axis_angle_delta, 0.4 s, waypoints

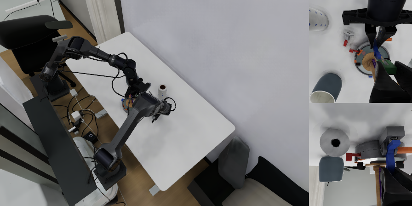R 336 -46 63, -25 79 -56, -95 -31 -1, 9. L 328 -30 164, 2 -8 -100, -95 -32 1, 21. Camera -2 -611 1095, 34 43 -84, 78 -62 0

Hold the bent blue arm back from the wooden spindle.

right position: -0.1 -0.1 0.2; rotation: 0.63 0.75 0.18 0.5; gripper: 0.0
left position: 0.1 0.2 -0.9; rotation: 0.28 -0.46 0.84 0.8; gripper: 0.0
